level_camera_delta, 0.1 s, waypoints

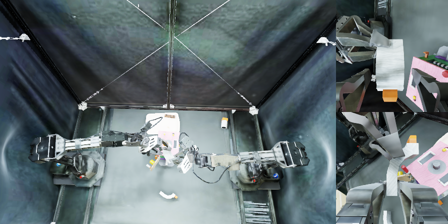R 40 972 225, -76 62 18, 52 42 74, 16. L 5 966 260, 81 59 -4, -59 81 -5, 64. Camera 1254, 2 90 44, 100 -2 0

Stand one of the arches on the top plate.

R500500500501499500484 L511497496502501499501
